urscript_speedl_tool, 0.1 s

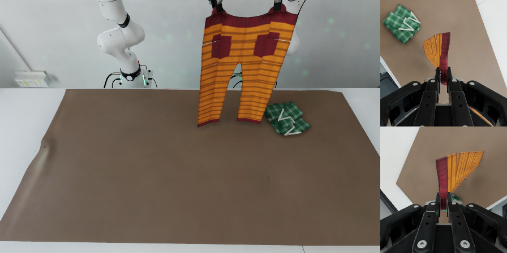R 86 322 681, 31 87 -38, -55 49 68, 12. L 270 318 688, 11 92 -38, -45 -29 -84, 12. Camera 879, 0 81 59, 100 -1 0

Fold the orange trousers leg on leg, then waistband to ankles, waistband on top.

speedl(in_tool([-0.014, 0.002, 0.003, -0.01, -0.20, -0.68]), a=5) # right
rq_move(255) # right
speedl(in_tool([-0.005, -0.010, -0.006, -0.31, -0.09, 0.65]), a=5) # left
rq_move(253) # left
